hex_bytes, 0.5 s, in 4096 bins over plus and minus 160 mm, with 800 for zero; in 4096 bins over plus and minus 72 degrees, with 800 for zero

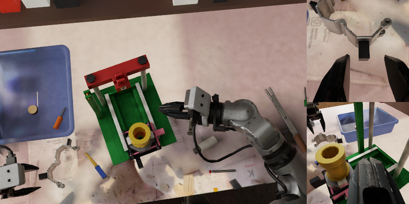R 23 750 197, -95 26 15, 17 6 98, 2. L -288 858 50, 69 71 14, 21 -1 -98, 41. Camera 899, 0 96 27, 100 0 0

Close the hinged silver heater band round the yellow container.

7509E5843923729743FBA80080080080080080080E
